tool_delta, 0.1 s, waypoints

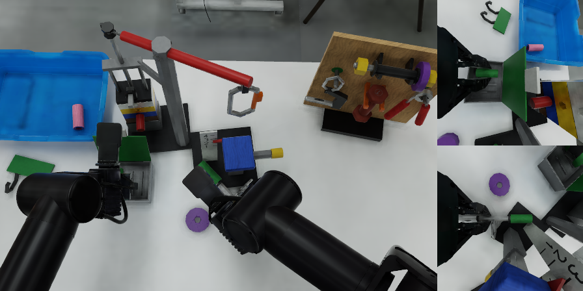R 49 991 201, 9 94 33, 71 -29 64, 15. L -242 987 256, -15 94 29, 99 14 3, 26. Camera 1012, 0 94 33, 100 0 0

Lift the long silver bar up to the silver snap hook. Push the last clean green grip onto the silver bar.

R497498483501500500486 L505498484499499500487
